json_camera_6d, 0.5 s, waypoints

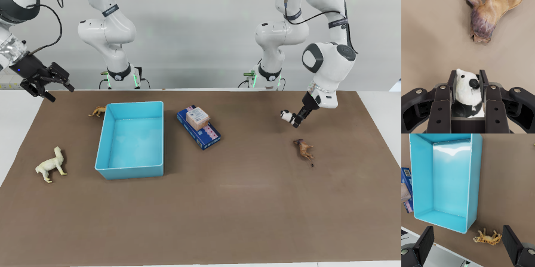R -472 -131 823, 43 57 70, -90 36 26, 85. L 418 -45 1028, -16 64 75, -67 49 -56, 31. Camera 873, 3 -59 -81
{"right": {"position": [-0.472, -0.131, 0.823], "rotation": [0.101, 0.742, -0.662, -0.897, 0.356, 0.262], "gripper": 0.085}, "left": {"position": [0.418, -0.045, 1.028], "rotation": [0.726, 0.591, -0.351, -0.669, 0.491, -0.558], "gripper": 0.031}}

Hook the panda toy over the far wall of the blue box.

{"right": {"position": [-0.383, -0.144, 0.813], "rotation": [-0.117, 0.799, -0.589, -0.846, 0.230, 0.481], "gripper": 0.064}, "left": {"position": [0.267, -0.061, 0.985], "rotation": [0.690, 0.651, -0.316, -0.650, 0.365, -0.666], "gripper": 0.000}}
